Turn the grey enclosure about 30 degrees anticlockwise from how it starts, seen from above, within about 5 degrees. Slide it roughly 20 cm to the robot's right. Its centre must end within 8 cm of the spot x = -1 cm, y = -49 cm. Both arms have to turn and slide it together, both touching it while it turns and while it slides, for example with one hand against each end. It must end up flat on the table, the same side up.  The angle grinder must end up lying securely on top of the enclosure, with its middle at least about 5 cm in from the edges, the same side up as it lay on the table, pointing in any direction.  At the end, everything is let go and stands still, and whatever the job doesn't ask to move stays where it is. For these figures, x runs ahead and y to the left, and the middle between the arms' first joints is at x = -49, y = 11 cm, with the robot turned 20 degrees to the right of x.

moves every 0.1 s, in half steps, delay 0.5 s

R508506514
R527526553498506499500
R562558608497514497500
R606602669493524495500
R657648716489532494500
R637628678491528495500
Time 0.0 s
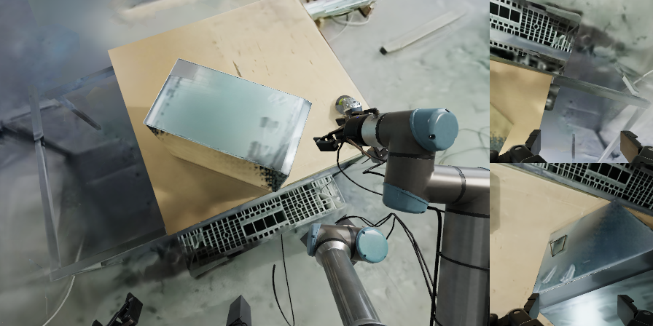C573 R561664327470587539423502436088 L422666210470588537422500437088

R673664690489532496500
R632626632492524497500
R671666642491528497500
R635630603492522497500
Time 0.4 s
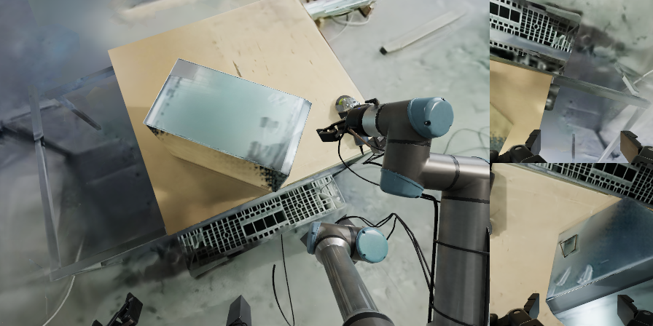C573 R567670338473588539420502440088 L422666210470588537422500437088

R674672611491528497500
R637634580492522497500
R671672580491528497500
R690698568488530498500
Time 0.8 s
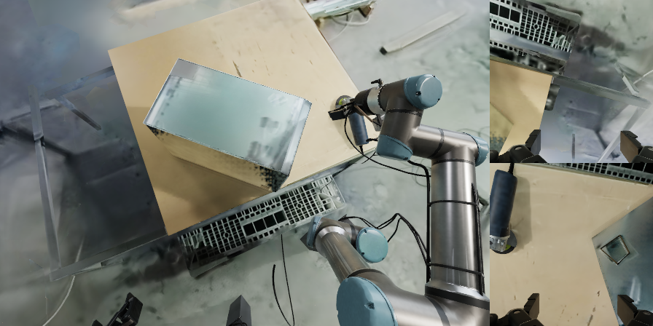C573 R586687360479590538413501450088 L422666210470588537422500437088

R656664551490524498500
R660672536490524498500
R642656520492522499500
R617630511494518498500
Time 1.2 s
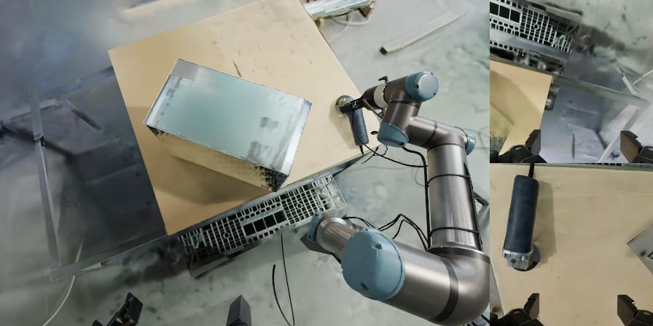C573 R604705373484592537409501459088 L422666210470588537422500437088

R583594505496514499500
R551558502498508499500
R528532500
R513516500
